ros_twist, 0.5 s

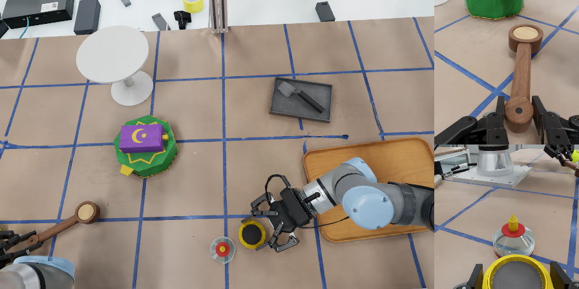R 259 -67 43, -39 83 -40, 91 43 0, 70. L 257 506 45, 51 -68 -53, -80 -60 0, 31. Camera 180 -19 796, 41 4 -91, -2 -100 -5

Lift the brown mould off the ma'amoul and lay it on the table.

right_twist: {linear: {x: 0.058, y: 0.045, z: 0.182}, angular: {x: -0.35, y: 0.80, z: -0.25}}
right_gripper: {position: 0.060}
left_twist: {linear: {x: 0.110, y: -0.125, z: 0.127}, angular: {x: -0.03, y: -0.02, z: 0.02}}
left_gripper: {position: 0.020}
